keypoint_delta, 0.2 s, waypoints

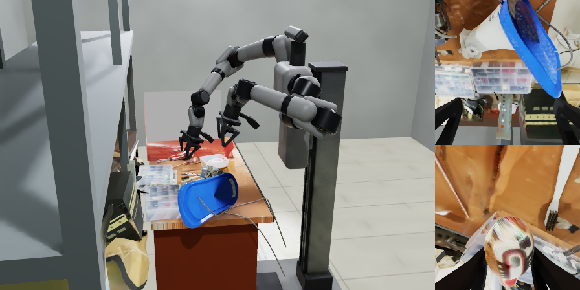R -139 737 1907, -35 93 -8, 56 14 -81, 40. L 19 568 1615, -30 95 -3, 14 1 -99, 89. Camera 836, 0 34 94, 100 0 0

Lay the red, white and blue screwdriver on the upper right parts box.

R451504477528506462482494527
